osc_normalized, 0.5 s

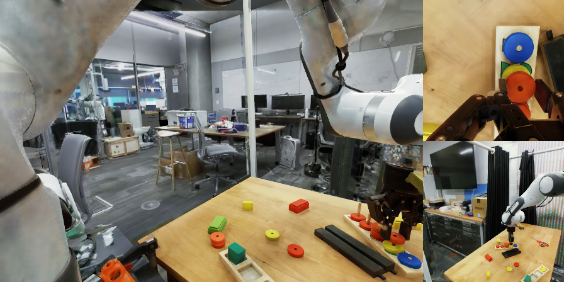R 632 -237 52, 0 1 -100, -74 67 0, 35. Camera 43 -293 366, 64 74 -20, 76 -65 -3

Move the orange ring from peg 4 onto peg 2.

[-0.001, -0.002, -0.030, 0.000, 0.000, 0.000, 0.99]
